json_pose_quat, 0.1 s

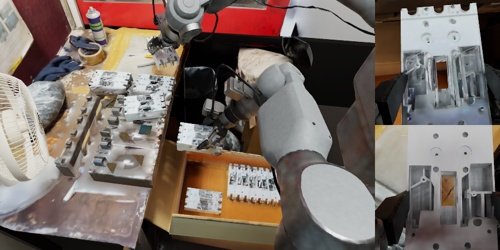R 642 -289 388, 30 -47 -83, -86 -51 -3, 74. L 476 8 321, 54 0 -84, 0 -100 0, 74. Camera 457 451 990, 8 -58 -81, -99 -13 0
{"right": {"position": [0.642, -0.289, 0.388], "rotation": [0.132, 0.829, -0.478, 0.258], "gripper": 0.074}, "left": {"position": [0.476, 0.008, 0.321], "rotation": [0.002, 0.960, 0.000, 0.281], "gripper": 0.074}}

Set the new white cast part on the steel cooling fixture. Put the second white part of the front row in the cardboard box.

{"right": {"position": [0.642, -0.251, 0.395], "rotation": [0.117, 0.854, -0.436, 0.261], "gripper": 0.033}, "left": {"position": [0.461, 0.008, 0.295], "rotation": [0.001, 0.961, -0.002, 0.277], "gripper": 0.034}}
